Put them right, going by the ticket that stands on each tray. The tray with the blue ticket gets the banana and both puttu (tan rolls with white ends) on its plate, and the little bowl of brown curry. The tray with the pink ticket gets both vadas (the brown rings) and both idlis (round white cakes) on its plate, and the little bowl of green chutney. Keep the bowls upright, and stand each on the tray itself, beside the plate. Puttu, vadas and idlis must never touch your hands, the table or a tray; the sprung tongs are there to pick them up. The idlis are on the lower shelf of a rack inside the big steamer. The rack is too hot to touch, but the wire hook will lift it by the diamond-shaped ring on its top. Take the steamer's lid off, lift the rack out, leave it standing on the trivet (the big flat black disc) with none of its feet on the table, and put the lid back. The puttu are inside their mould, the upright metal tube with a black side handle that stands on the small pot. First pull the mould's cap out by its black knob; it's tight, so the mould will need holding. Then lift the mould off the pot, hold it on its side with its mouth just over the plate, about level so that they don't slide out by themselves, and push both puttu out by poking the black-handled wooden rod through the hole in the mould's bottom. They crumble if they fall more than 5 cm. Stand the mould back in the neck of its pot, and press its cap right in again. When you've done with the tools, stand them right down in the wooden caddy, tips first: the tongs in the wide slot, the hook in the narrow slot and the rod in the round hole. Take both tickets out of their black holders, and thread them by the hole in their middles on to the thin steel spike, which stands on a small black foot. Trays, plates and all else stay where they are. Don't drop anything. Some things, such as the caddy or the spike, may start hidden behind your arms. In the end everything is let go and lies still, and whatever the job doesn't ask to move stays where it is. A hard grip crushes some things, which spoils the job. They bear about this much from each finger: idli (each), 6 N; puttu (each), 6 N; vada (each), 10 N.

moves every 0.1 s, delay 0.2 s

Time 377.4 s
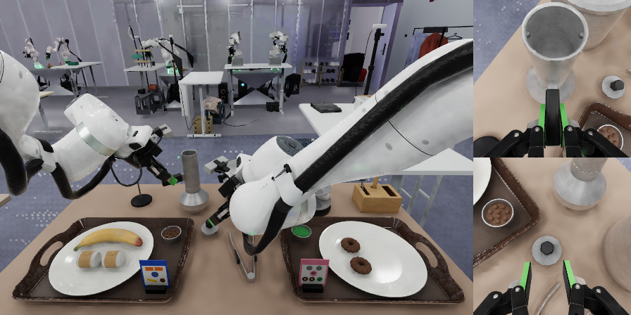C525 R483619400448576538559500581046e580514307 L446605430551580531551500414019e399507304

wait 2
R497503502
R495507504
R491513507499501500500
R489514509
R489512508
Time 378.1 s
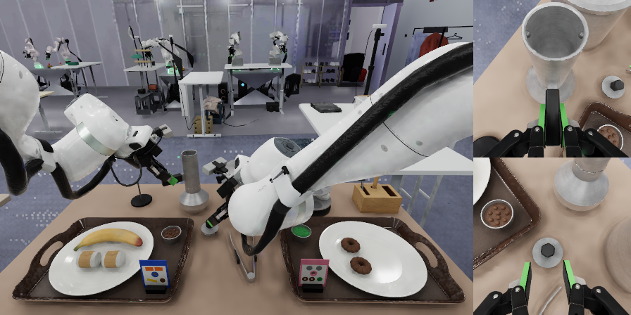C525 R481622402448577538559501581046e578516310 L446605430551580531551500414019e399507304

R494506506
R497505504
R496505504
R494507503
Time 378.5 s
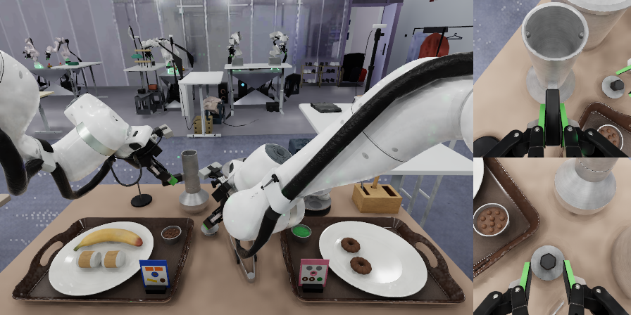C525 R478626404448577538559501580046e575519314 L446605430551580531551500414019e399507304

R495506504
R497504504
R498503503
R498503502
